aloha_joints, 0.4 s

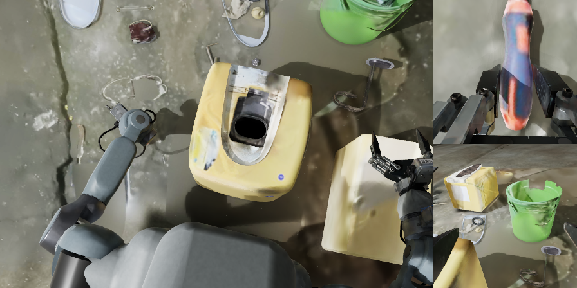R joints -100 62 71 133 41 -32 -25, 420 -330 525, 93 27 -26, 28 -96 -3, 101. L joints 62 -65 -16 -77 -95 15 -67, 376 371 17, 11 21 -97, 88 -48 0, 30. Camera 104 17 1443, 20 5 -98, 23 -97 0
[1.083, -1.130, -0.283, -1.343, -1.656, 0.261, -1.162, 0.30, -1.739, 1.079, 1.235, 2.327, 0.715, -0.558, -0.436, 1.00]

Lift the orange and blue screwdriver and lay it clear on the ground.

[1.091, -1.122, -0.291, -1.377, -1.669, 0.265, -1.189, 0.00, -1.739, 1.079, 1.235, 2.327, 0.715, -0.558, -0.436, 1.00]
